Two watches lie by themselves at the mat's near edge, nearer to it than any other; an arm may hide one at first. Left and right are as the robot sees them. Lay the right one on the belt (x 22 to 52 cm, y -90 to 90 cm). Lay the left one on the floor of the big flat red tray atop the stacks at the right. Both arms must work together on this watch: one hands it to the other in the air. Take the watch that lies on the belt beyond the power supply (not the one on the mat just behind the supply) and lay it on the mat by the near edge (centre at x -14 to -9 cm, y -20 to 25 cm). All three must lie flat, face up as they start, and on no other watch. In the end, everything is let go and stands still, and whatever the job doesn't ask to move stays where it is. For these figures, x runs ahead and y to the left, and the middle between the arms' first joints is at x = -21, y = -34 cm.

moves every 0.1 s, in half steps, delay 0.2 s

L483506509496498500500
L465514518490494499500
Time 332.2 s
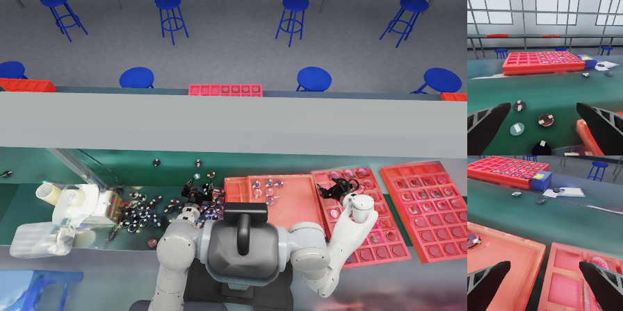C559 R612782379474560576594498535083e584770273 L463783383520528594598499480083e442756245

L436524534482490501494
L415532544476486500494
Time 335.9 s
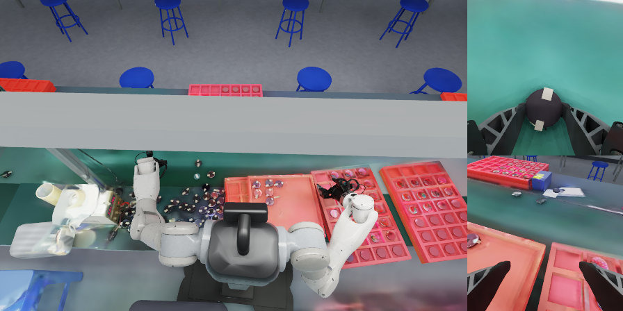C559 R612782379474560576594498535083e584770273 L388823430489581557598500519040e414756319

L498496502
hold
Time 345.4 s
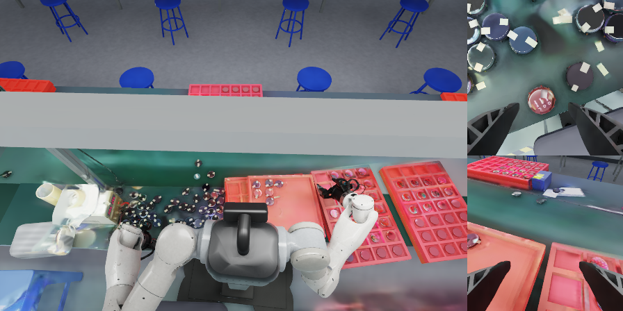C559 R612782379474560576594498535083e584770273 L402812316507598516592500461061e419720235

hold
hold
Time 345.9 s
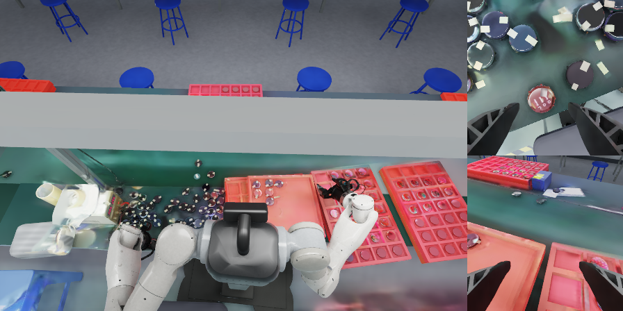C559 R612782379474560576594498535083e584770273 L401813316507598516592500462061e420721235

L498546506e505542510
L500526504500500500462e512534505
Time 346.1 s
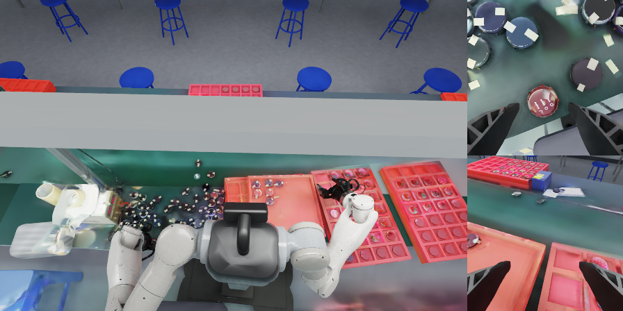C559 R612782379474560576594498535083e584770273 L401818316507598516592500462061e419724236

L504508504500498500462
L500500502500500500476
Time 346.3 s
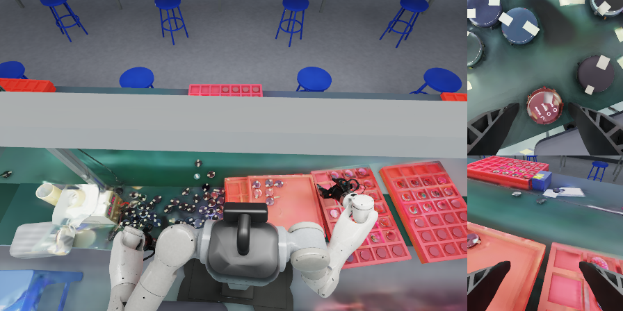C559 R612782379474560576594498535083e584770273 L400822316507599516592500462055e419727237

L500500500500500500485
L500500500500500500485
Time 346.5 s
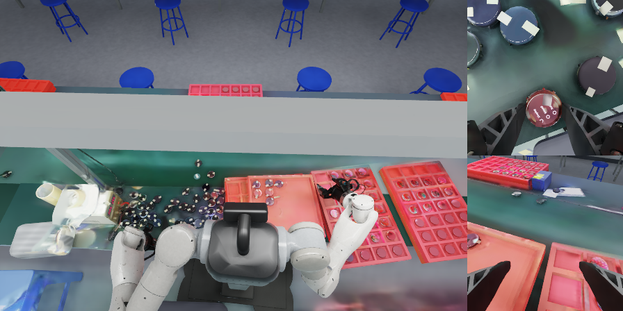C559 R612782379474560576594498535083e584770273 L400822317507599516593500462040e420729238

L500500500500500500485
R478502497500496500500 L503476508500502498490
R456502495502490502500 L507454515502506494490
R418506490502480504495e492492463 L531436540505510490490
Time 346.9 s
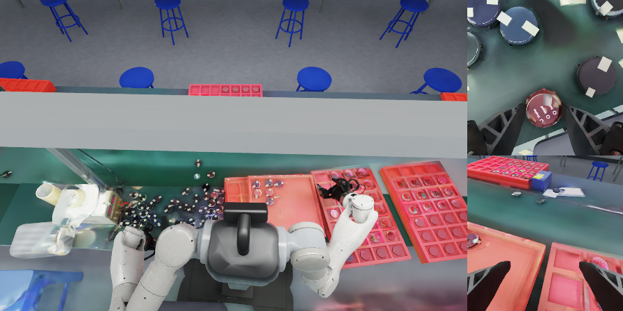C559 R612782378473560576594498535083e584770273 L401822317507599516593499462040e420728238

R393506487504476504495e493488453 L554432558505512488490
R377512482502472502493 L579450578507514488490e474528532
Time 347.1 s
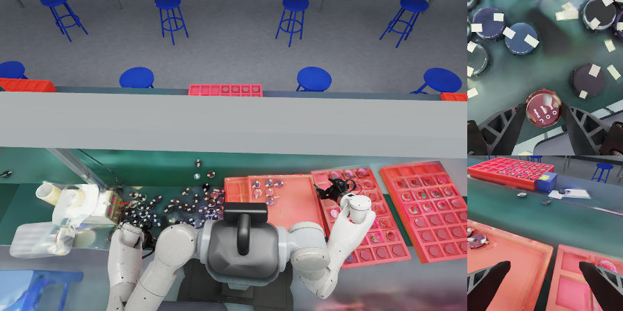C559 R606782378469559575592498539082e583770271 L402816319510598516592497460040e418727238

R371510481504472504495 L592474584507514488490e471546546
R369506481504472506494 L600484589507512486490
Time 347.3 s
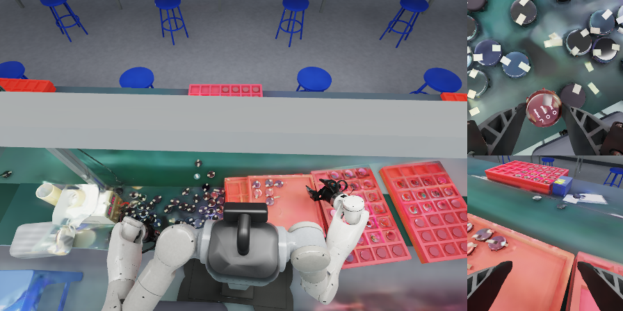C559 R595782377462557573588499547078e581769266 L409810326515597517590494456040e416727240

R371508481504472506500e492488467 L598484585505512486490
R371508483504472504495e498488470 L603482579503508488490
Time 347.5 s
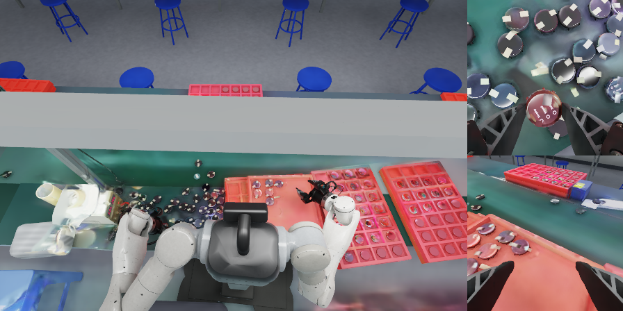C559 R581783375454556569583499556074e579769263 L418808334520596518587491452040e412732246

R369510479502472504500 L607480573499506490490
R369506481504474504500 L624482563489502491490e382398670
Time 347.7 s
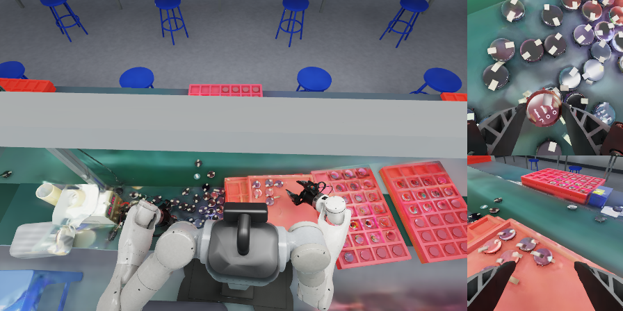C559 R569784373446553565577500563071e577768261 L428806343526595520585488449040e407735253

R369506481504476504500 L646480562485498491490e406424702
R367506481504476506500 L660478559478494493490e422382757
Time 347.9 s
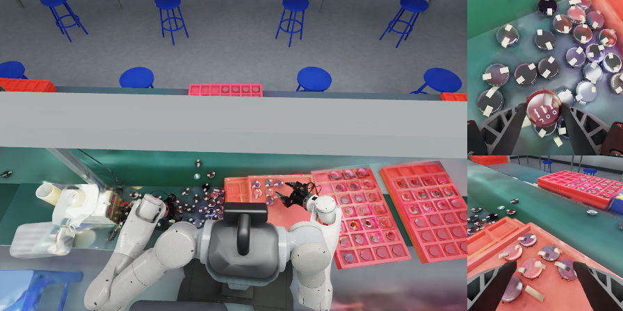C559 R555785372440552560571500571069e576768259 L435804350529593521584486447040e399729261

R369506481504476506500 L665474555474492494490e471276839
R369506483502476504495 L655472547466484500490e526250855
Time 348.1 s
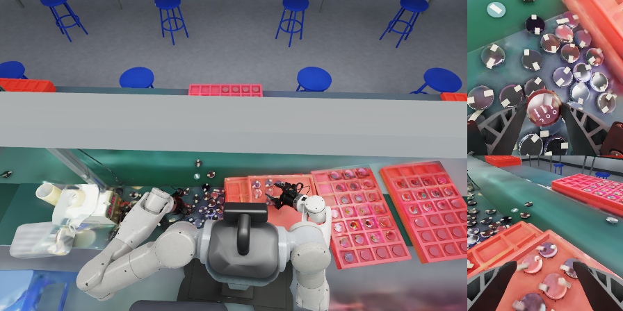C559 R542785370434551556565500576069e574768258 L447802355534592520583481447040e393724274

R369502483504478504495 L639478544461474509490e586274833
R375500483504480506500 L641482542459470511490e625326789
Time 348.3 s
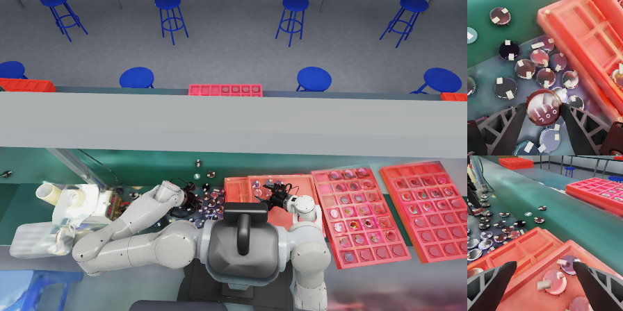C559 R529787368429549550558500581068e572769259 L461799360542589516579473444040e388714293

R381502484502480506500 L654484539461472509490e646380742
R412502490502486502500 L634488527472478506490e627430673
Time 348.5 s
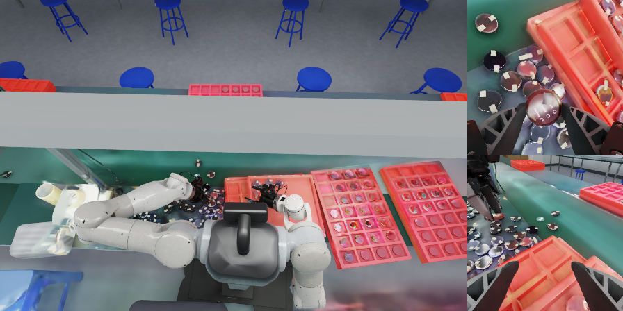C559 R516787366425548546552500585064e570770261 L470796363542590511581468451040e391699314

R440502492502492502500 L601490517482488503490e591470604
R472502496 L538496509494498502490
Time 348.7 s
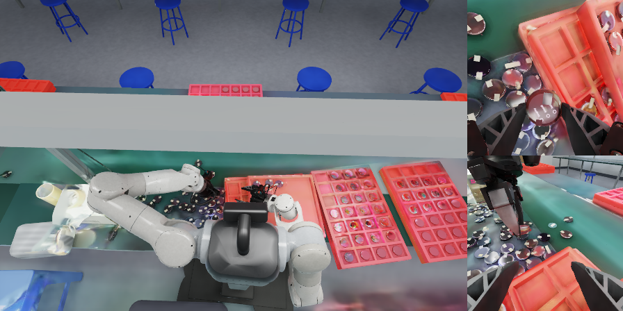C559 R505787365422546541547500588064e568771263 L482794367539592504586465462040e402689332

R490500499 L502502506
L500502500
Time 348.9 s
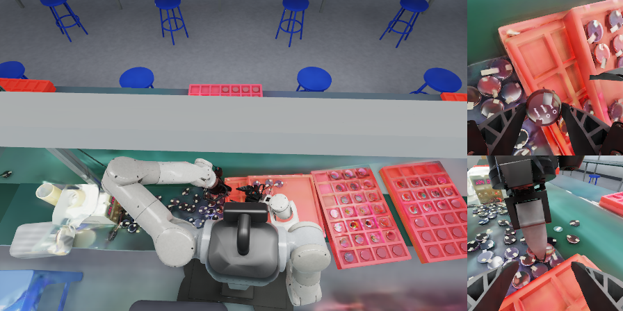C559 R501787364420546540545500589064e567771263 L491793368538592500587464466040e410686342

hold
hold
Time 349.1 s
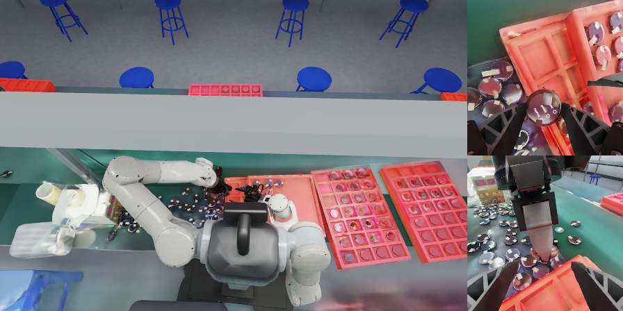C559 R500787364420545540544500590064e567772264 L491793369538593500587464467040e410686342

R485508507
R473516514
R463520520
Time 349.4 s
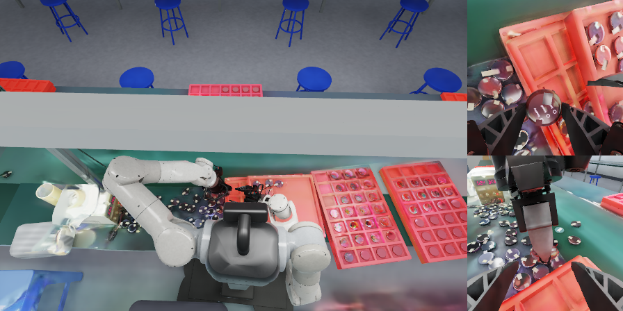C559 R500788365420545540545500590064e566772264 L491793369538593500587464467040e410686342

R458522521
R463518518
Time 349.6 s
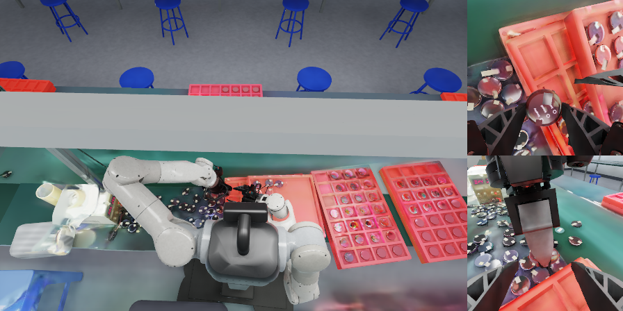C559 R497790366420546540545500589064e565773266 L491793368538593500587464467040e410686342

R471514512
R485508507500498500460
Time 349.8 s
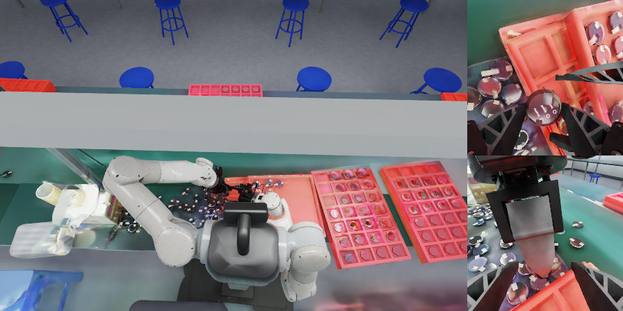C559 R493792368420546540545500589064e563773268 L491793368538593500587464467040e410686342

R496502502500498500460
R500500500500500500475
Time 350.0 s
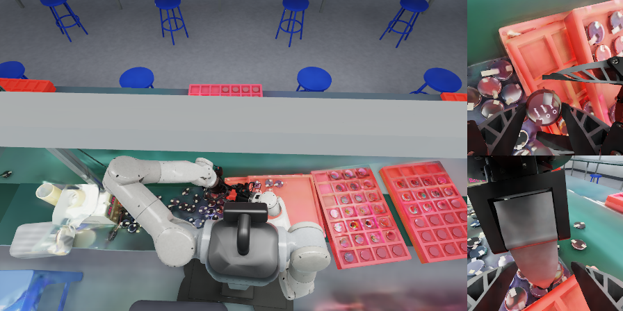C559 R490793370420546540545500590057e562774269 L491793368538593500587464467040e410686342

R500500498500500500485
R500500498500500500485
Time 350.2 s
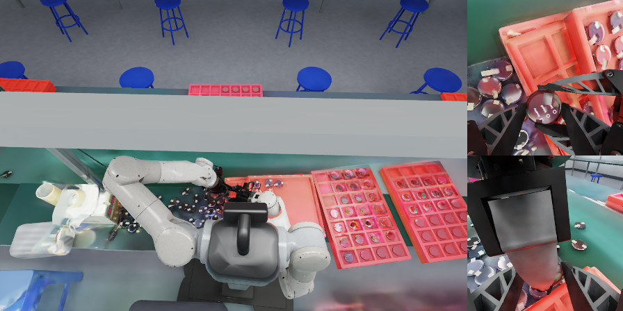C559 R490793370420546539544500590040e561774270 L491793368538593500587464467040e410686342

R500500498500500500485
L500500500500500500519
L500498500500500500519
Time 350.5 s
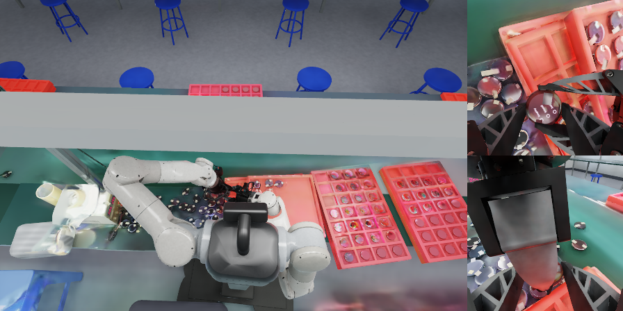C559 R490793370420546539544500590040e561774270 L491793368538593500587464467040e410686342

L500498500500500500514
hold
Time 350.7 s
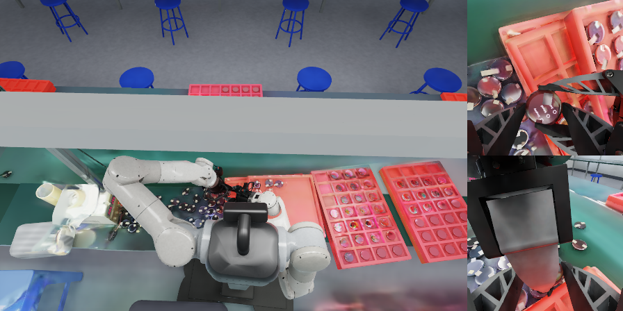C559 R490793370420546539544500590040e561774270 L491793368538593500587464467050e410686342

L490476499
L478452499
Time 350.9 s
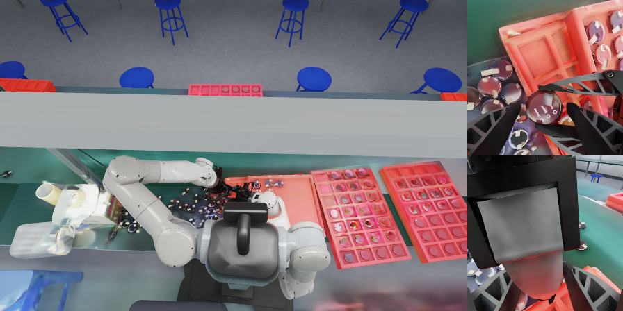C559 R490793370420546539544500590040e561774269 L491793368538593500587464467057e410686342

L450474467497494508500
L428506433493488518500
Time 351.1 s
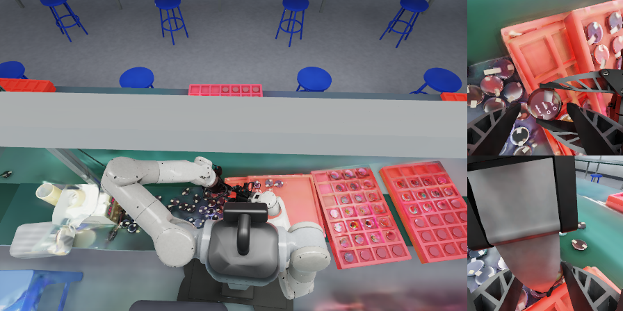C559 R490793370420546539544500590040e561774269 L489790368538593500587464467057e409685340

R514500499 L424536407487486521500
R530500498 L428550407489486521500
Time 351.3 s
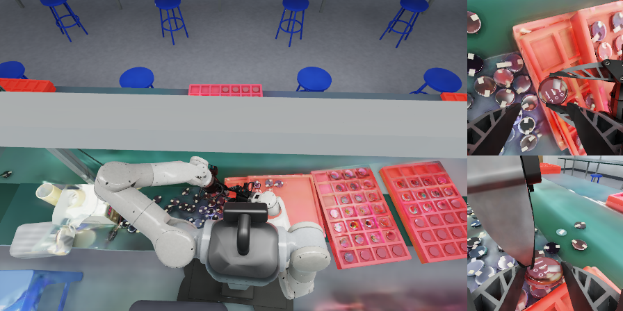C559 R490793370420546539544500590040e562774269 L483788364533594500590468470057e405684335

R565500494500500502490 L426558403486486523500
R591498492 L426558403486486523500
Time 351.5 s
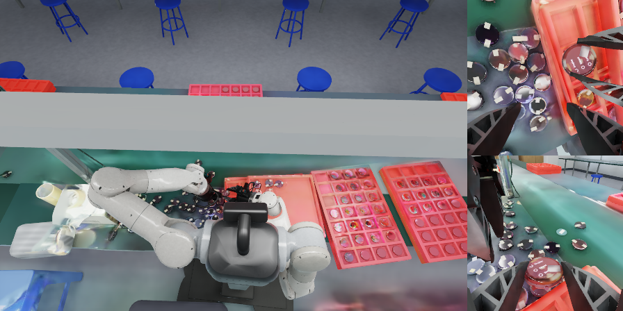C559 R492793369420546539544500590040e563774269 L474793355525597498594475477057e401685330

R615502492502502500490 L426560403486486523500
R625500490 L427560401486484523500
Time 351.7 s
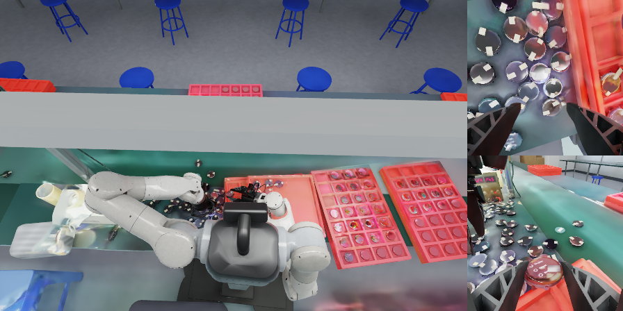C559 R498793368419544538543501590040e566773267 L466799346517598495597483483057e399688328

R631504491500504502490 L438550416489486519505e482534477
R629500491 L451540428491490513505e483530481
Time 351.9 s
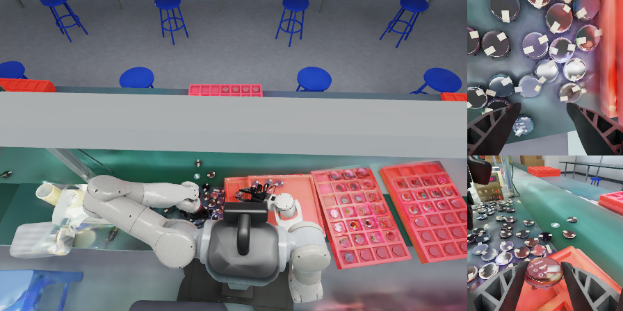C559 R510792367419543539543500590040e570771265 L458805337508599491599491489057e397691326

R631504489500504500490 L471526456493494508500
R629504491502502500490 L486512475496498506500
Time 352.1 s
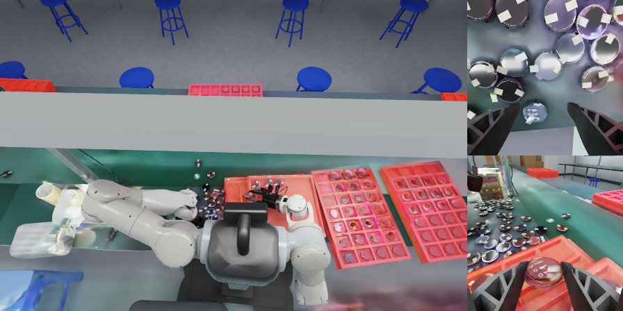C559 R522792366418542539543500590040e575770262 L452810329502599488600497494061e395694324

R631504491500502502490e567470493 L493504491
R631502491e575464493 L498502496
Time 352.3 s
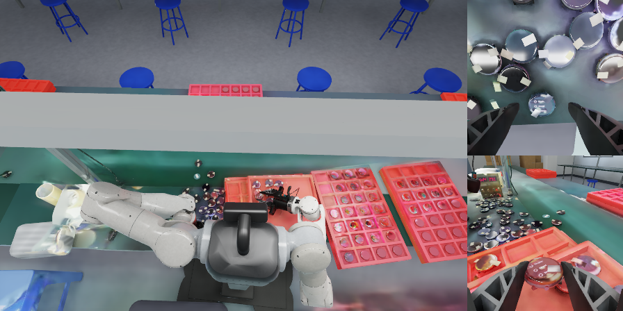C559 R535792364418541539543500590040e580768261 L449812325500599486600499495062e395695323

R623514488500504500490
R613522490
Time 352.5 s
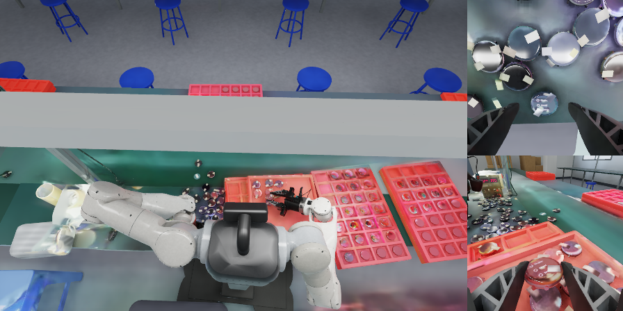C559 R548792363417540539543500590040e586765261 L449813324499599486600500496062e395695323

R587540492e550472505
R564550498e551470510
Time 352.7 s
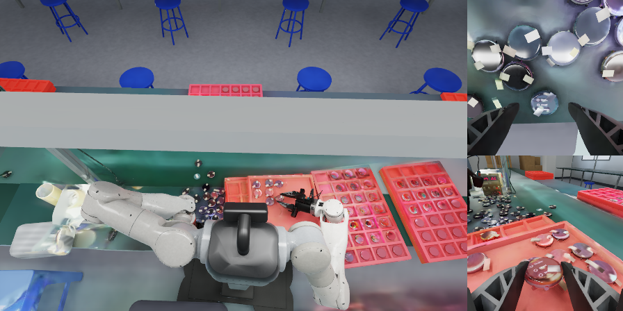C559 R559793362417540540543499590040e591762261 L449813324499599486600500496062e395695323

R537554492
R520544495
